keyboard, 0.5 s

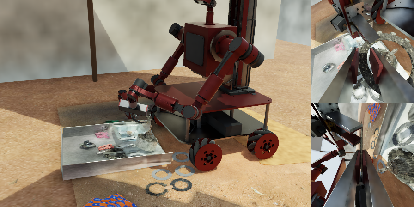R -108 723 1796, 40 18 -90, -17 98 12, 3. L -126 708 1752, -3 66 75, 97 19 -13, 18. Camera 952, 0 34 94, 100 0 0

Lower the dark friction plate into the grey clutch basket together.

R> d43 f21 w25 q1 j3 x3 L> d45 f21 w25 k1 q1 j3 x18
